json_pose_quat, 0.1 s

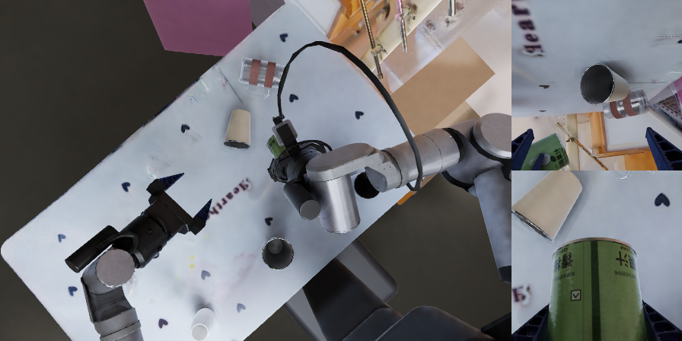R 419 -168 166, 42 -8 -90, -20 -98 0, 73. L 503 71 150, 13 -68 -72, 99 10 9, 96. Camera 407 -54 930, 4 -3 -100, -65 -76 0
{"right": {"position": [0.419, -0.168, 0.166], "rotation": [0.021, 0.971, -0.099, 0.219], "gripper": 0.073}, "left": {"position": [0.503, 0.071, 0.150], "rotation": [0.303, 0.633, 0.678, -0.220], "gripper": 0.096}}

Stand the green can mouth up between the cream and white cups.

{"right": {"position": [0.403, -0.138, 0.173], "rotation": [0.020, 0.975, -0.130, 0.177], "gripper": 0.032}, "left": {"rotation": [0.303, 0.634, 0.677, -0.220]}}
